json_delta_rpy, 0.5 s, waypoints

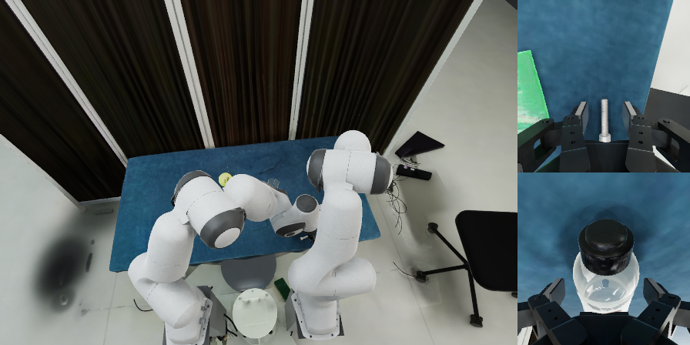R 533 -397 29, 44 42 -80, -70 72 0, 85. L 247 -265 34, 4 -17 -99, -95 -31 2, 38. Camera -192 -34 1235, 54 -2 -84, -7 -100 -2

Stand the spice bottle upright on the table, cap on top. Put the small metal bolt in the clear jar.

{"right": {"position": {"x": -1.0, "y": 1.5, "z": 2.3}, "rotation": {"roll": 0.3, "pitch": -0.1, "yaw": 0.0}}, "left": {"position": {"x": 3.3, "y": -6.8, "z": -9.6}, "rotation": {"roll": 0.4, "pitch": -1.0, "yaw": 0.4}}}
